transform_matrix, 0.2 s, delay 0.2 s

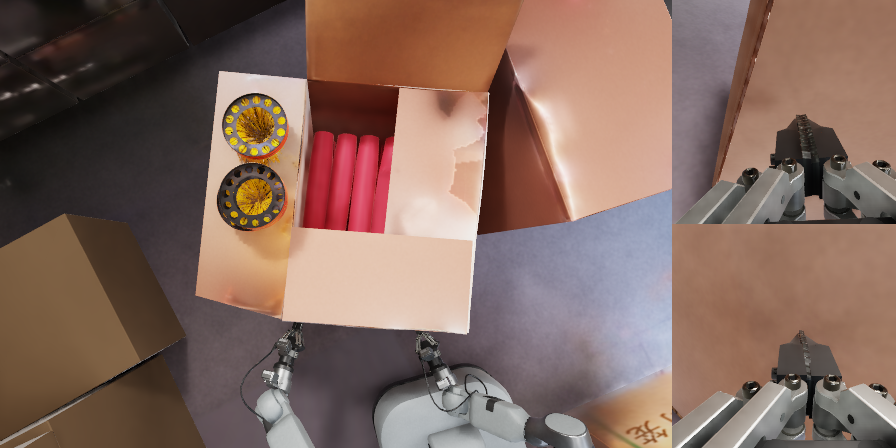R 411 44 391, 94 16 -31, 26 -91 32, 0. L 540 438 473, 75 -45 -48, -29 -88 38, 0. Camera 723 268 1794, 8 -2 -100, -24 -97 0
right matrix: 0.229 0.257 0.939 0.411 0.379 -0.912 0.157 0.044 0.897 0.319 -0.306 0.391; gripper: 0.000
left matrix: 0.595 -0.286 0.751 0.540 0.146 -0.881 -0.451 0.438 0.791 0.378 -0.482 0.473; gripper: 0.000

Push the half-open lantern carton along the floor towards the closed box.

right matrix: 0.232 0.257 0.938 0.424 0.383 -0.911 0.155 0.029 0.894 0.323 -0.310 0.392
left matrix: 0.585 -0.274 0.763 0.557 0.154 -0.886 -0.437 0.431 0.796 0.373 -0.477 0.487
